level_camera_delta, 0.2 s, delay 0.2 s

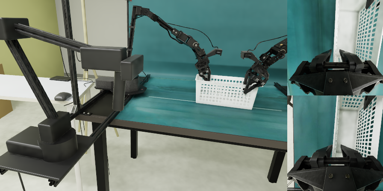R 481 297 901, -47 88 11, 22 0 97, 27. L 357 305 1065, 43 89 -11, -24 -1 -97, 27. Camera 398, 0 35 94, 100 -1 0

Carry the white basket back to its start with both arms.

R533430494499501500529 L467430507501500500529
